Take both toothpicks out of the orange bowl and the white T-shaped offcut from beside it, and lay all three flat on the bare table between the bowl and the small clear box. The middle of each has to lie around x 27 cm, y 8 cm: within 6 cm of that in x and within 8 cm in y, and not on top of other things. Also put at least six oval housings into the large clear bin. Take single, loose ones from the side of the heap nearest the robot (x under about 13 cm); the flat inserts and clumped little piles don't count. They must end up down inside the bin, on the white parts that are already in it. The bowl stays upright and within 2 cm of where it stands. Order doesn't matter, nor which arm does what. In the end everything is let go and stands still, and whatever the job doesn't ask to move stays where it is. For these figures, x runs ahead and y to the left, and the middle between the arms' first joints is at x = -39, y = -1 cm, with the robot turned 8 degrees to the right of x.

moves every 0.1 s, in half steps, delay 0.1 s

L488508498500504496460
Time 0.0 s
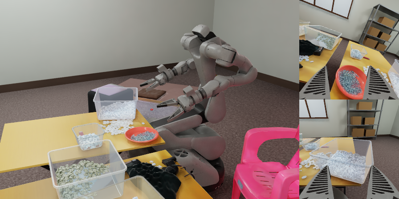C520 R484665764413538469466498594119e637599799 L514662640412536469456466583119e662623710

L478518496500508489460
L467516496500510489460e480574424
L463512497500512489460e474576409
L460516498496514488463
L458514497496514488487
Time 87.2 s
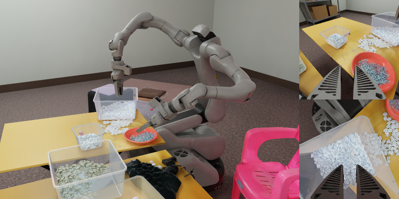C520 R444665735499600499465499406039e486554802 L484675614432566533543499590039e622608612

R500438494
R502454494
R504474495e509472493
R502486494e507478492
R500490494
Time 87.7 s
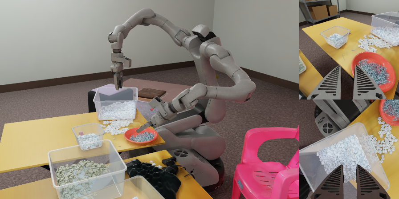C520 R444654735499600499465499406039e488549803 L484675614432566533543499590039e622608612

R502494494
R504494495
R504496495
R504498495
R503498497
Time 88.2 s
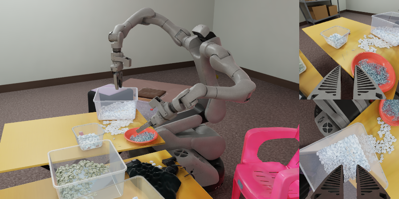C520 R444654735499600499465499406039e489548802 L484675614432566533543499590039e622608612

hold
hold
hold
hold
hold
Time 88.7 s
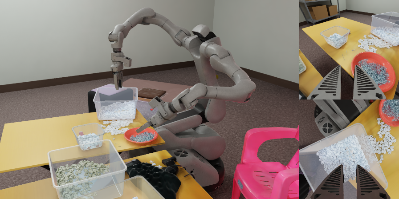C520 R444654734499600499466498406039e489548802 L484675614432566533543499590039e622608612

hold
hold
hold
hold
hold
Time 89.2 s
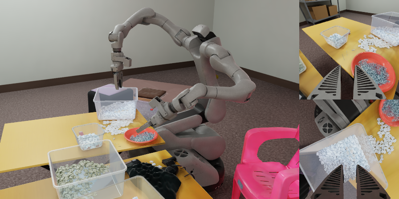C520 R444654734499600499466498406039e489548802 L484675614432566533543499590039e622608612

hold
hold
hold
hold
hold
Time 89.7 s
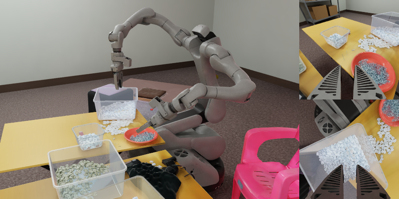C520 R444654734499600499466498406039e489548802 L484675614432566533543499590039e622608612

done
